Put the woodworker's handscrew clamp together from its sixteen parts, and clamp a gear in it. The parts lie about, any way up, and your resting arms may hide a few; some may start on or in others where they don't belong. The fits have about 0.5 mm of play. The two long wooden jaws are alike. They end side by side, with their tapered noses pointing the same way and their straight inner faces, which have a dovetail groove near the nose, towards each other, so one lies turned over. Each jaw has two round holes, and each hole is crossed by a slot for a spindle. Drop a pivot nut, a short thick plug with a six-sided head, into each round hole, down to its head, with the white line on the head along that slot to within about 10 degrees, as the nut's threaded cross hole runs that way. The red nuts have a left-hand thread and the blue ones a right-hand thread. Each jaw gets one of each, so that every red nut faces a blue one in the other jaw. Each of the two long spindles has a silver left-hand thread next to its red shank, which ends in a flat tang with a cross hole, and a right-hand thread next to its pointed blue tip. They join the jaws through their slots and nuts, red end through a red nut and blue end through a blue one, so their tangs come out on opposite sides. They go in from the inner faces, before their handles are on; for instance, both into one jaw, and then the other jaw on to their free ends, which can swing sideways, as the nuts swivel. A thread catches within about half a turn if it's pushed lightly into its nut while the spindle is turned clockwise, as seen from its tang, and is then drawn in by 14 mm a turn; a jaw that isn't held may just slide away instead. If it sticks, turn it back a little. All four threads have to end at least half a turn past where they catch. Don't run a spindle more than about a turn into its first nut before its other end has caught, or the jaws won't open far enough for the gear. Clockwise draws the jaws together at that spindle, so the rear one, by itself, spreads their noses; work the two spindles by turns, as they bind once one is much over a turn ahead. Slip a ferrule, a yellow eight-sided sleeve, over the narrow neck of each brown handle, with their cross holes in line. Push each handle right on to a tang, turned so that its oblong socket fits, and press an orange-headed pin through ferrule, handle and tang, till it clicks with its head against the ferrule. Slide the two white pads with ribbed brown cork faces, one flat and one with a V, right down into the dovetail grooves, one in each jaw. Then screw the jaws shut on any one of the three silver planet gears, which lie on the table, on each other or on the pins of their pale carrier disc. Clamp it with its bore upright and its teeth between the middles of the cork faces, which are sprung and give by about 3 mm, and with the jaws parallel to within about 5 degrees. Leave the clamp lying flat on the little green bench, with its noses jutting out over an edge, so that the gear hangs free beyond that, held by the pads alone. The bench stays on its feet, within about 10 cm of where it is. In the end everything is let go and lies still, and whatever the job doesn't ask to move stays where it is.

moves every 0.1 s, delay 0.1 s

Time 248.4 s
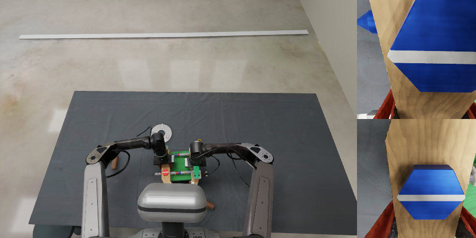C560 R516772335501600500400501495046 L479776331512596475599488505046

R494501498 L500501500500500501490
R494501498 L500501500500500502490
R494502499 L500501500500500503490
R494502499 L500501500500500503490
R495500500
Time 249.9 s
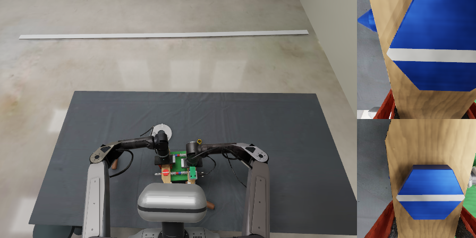C560 R511774334500600499400500495046 L479776331505597475600496505046

R499501501 L500502501500500503490
R499502501 L501502501
R499501500 L501502501
L501502501
L500502501
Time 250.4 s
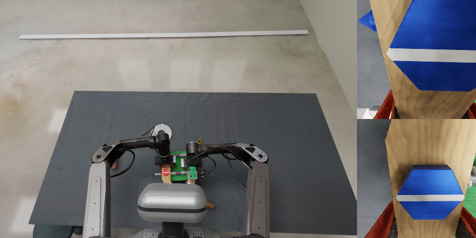C560 R511774335500600499400500495046 L479776331502597475600499504046

hold
hold
hold
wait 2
L500501500500500501516
L500501500500500501516
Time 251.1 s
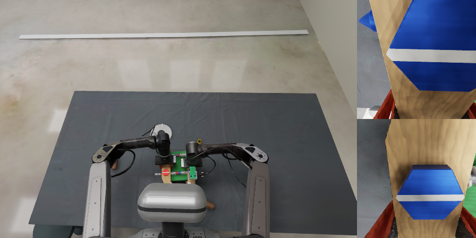C560 R511774335500600499400500495046 L479776331501597475600500504046

L500501500500500500513
L501496500
L500496501
L500497501
L500498501
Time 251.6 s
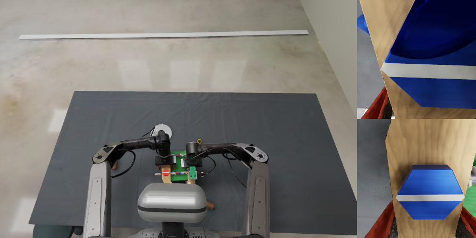C560 R511774335500600499400500495046 L479777331501597474600500505060

L499493502
L499487503
L499484504
L500485504
L500490502
